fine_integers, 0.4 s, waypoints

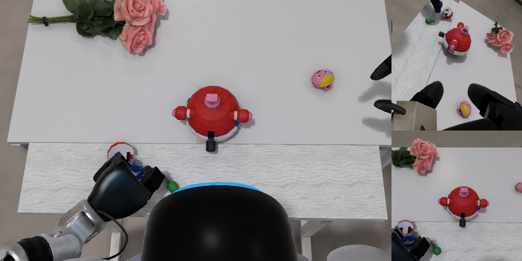R 299 -250 204, 13 82 -55, 89 15 43, 30, tips -10 57 127, -14 96 124, -48 36 55. L 212 164 46, 51 -1 -86, 29 -94 19, 49, tips 22 55 125, 21 113 131, 51 47 52. Camera -1 2 845, 35 5 -93, -1 -100 -6
29927,-24977,20380,-13734,-20432,-12007,3041,-976,5739,12736,-1390,9592,12433,-4752,3641,5529,21161,16389,4590,28875,5140,7946,4854,2156,5515,12537,2089,11250,13071,5144,4680,5205

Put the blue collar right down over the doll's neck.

29925,-24978,20376,-13740,-20444,-12004,3716,-963,5802,12726,-1378,9550,12423,-4752,3641,5526,26158,10184,9851,26797,9969,2446,0,2156,5514,12537,2090,11253,13071,5143,4681,5200
